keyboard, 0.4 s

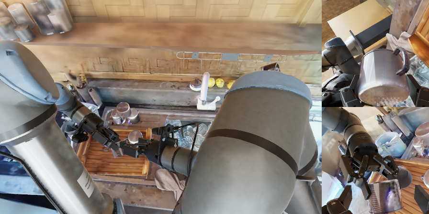R -148 650 303, -81 37 45, 57 66 48, 87. L -197 697 307, 77 31 -56, 7 83 56, 67. Camera 870, -4 82 58, 100 5 0

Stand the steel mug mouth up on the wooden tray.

R> d2 f2 s7 i4 e2 L> d2 r15 w2 k9 q6 x30
